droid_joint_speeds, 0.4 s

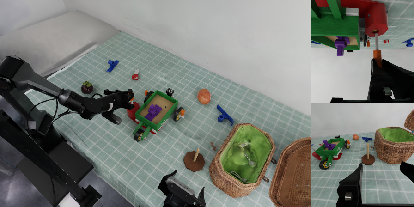R joints 3 -1 2 7 27 -3, 168 -283 123, 91 9 -40, 6 -100 -7, 99. L joints -57 88 -40 88 48 56, 321 115 150, 87 3 -49, -2 100 1, 20. Camera -67 -331 826, 49 38 -79, 61 -79 -1

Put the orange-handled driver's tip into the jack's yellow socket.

[0.00, 0.00, 0.00, 0.00, 0.00, 0.00, 0.00, 0.00, 0.01, 0.01, 0.02, 0.00, -0.02, 0.92]
